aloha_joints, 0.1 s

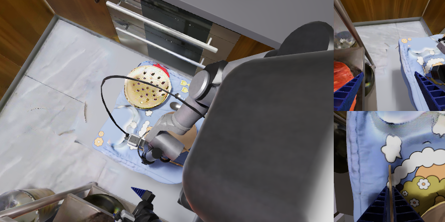R joints -39 -2 84 -44 -25 34 -12, 248 34 16, 25 22 -94, 5 -98 -21, 11. L joints 41 15 -15 -115 10 12 94, 233 218 205, 79 -12 -60, -15 -99 1, 103. Camera 166 16 1093, 8 -17 -98, -90 -43 0
[0.716, 0.269, -0.259, -2.007, 0.177, 0.211, 1.646, 1.00, -0.686, -0.043, 1.467, -0.773, -0.432, 0.590, -0.206, 0.11]

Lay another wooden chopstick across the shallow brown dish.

[0.716, 0.269, -0.259, -2.007, 0.177, 0.211, 1.646, 1.00, -0.686, -0.042, 1.467, -0.765, -0.435, 0.585, -0.210, 0.00]
